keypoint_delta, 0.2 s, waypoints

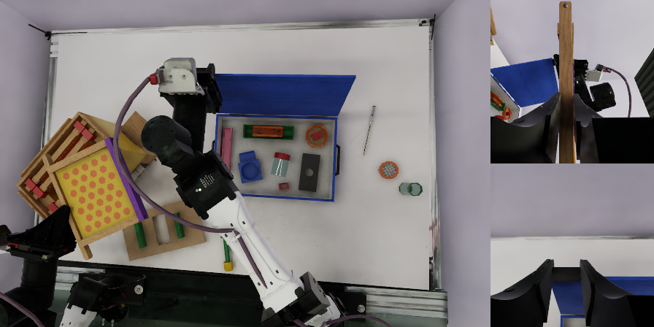R -164 579 213, 4 17 99, 100 0 -4, 30. L -422 556 -56, 15 -7 99, 1 -100 -7, 14. Camera 896, -13 99 5, 99 13 0

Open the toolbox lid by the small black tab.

R500500500511500500489500501 L500500500500514501500487499
